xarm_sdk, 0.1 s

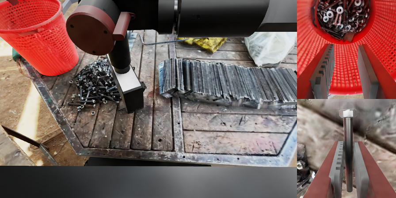R 344 58 28, 0 0 -100, -91 -41 0, 8. L 544 373 249, 19 -1 -98, 63 77 12, 20. Base. Head 0 57. Camera 109 0 417, 55 0 -84, 0 -100 1
right.set_servo_cartesian([344.5, 58.1, 27.7, -180.0, -0.1, -65.6])
right.set_gripper_position(103)
left.set_servo_cartesian([543.9, 373.4, 249.0, 173.3, 8.5, 139.4])
left.set_gripper_position(238)
base.move(0.0, 0.0, 0.0)
head.move(0.0, 57.4)

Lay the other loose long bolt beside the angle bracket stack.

right.set_servo_cartesian([347.8, 52.6, 30.7, -180.1, -0.3, -65.8])
right.set_gripper_position(0)
left.set_servo_cartesian([543.8, 373.4, 249.1, 173.3, 8.6, 139.4])
left.set_gripper_position(246)
head.move(0.0, 57.2)
